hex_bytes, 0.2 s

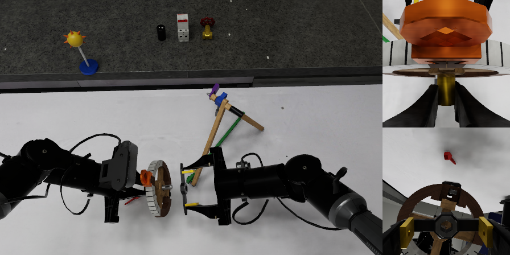R 0 553 154, -84 54 6, 10 26 -96, 74. L -99 555 153, 71 70 2, 2 1 -100, 16. Camera 710, 0 88 48, 100 0 0

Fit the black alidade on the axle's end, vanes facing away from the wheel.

80180281580381080BAC0800800800800800800FFF
